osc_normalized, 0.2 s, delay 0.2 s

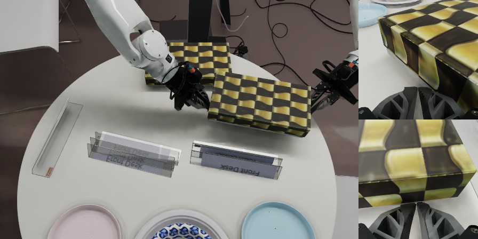R 490 2 51, 26 67 -69, 93 -36 -1, 0. L 510 306 53, 53 -69 -50, -80 -60 -1, 0. Camera 964 -94 803, -50 1 -87, 2 100 0

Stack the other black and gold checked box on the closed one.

[0.001, -0.001, 0.001, 0.000, 0.000, 0.000, 1.00, 0.000, 0.004, 0.000, 0.000, 0.000, 0.000, 1.00]
